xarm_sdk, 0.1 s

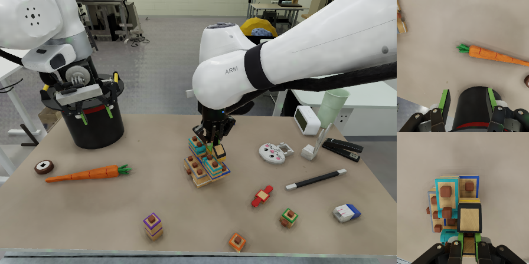R 441 -48 109, 0 -1 -100, 47 -88 1, 13. L 425 271 222, 7 -4 -100, -46 89 -7, 54. Camera -64 7 562, 78 -1 -62, -1 -100 1
right.set_servo_cartesian([441.0, -48.3, 109.0, 179.4, 0.3, 27.9])
right.set_gripper_position(136)
left.set_servo_cartesian([424.9, 270.7, 222.5, -176.1, 2.5, -152.7])
left.set_gripper_position(558)

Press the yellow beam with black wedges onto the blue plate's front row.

right.set_servo_cartesian([441.1, -48.2, 106.3, 179.4, 0.3, 27.8])
right.set_gripper_position(0)
left.set_servo_cartesian([424.8, 270.9, 222.6, -176.1, 2.5, -152.7])
left.set_gripper_position(559)
